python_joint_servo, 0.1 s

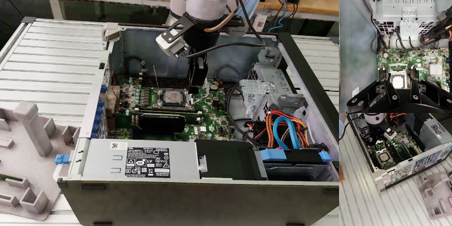R joints 64 -108 142 -125 -88 65, 327 -7 83, 1 0 -100, 100 -1 1, 53. Camera 810 -105 492, -67 7 -73, 2 100 8
arm.servo_j([1.112, -1.889, 2.482, -2.188, -1.544, 1.131])
arm.gripper.move(0.053)

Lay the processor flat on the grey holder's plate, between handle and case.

arm.servo_j([1.086, -1.882, 2.484, -2.196, -1.542, 1.106])
arm.gripper.move(0.052)
